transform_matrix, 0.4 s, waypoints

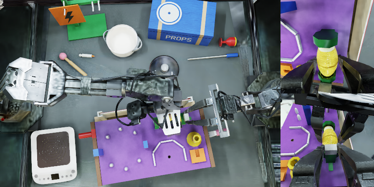R -73 -125 178, -14 93 -34, 99 14 -1, 22. L -78 -76 145, -20 -8 -98, 97 13 -21, 38. Camera -163 12 949, 21 1 -98, -2 -100 -1
right matrix: -0.041 0.990 -0.138 -0.073 0.339 0.143 0.930 -0.125 0.940 -0.009 -0.342 0.178; gripper: 0.022
left matrix: -0.149 0.968 -0.202 -0.078 0.987 0.134 -0.085 -0.076 -0.055 -0.212 -0.976 0.145; gripper: 0.038

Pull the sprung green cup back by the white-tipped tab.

right gripper: 0.017
left matrix: -0.140 0.971 -0.196 -0.082 0.989 0.128 -0.074 -0.072 -0.046 -0.204 -0.978 0.147; gripper: 0.051
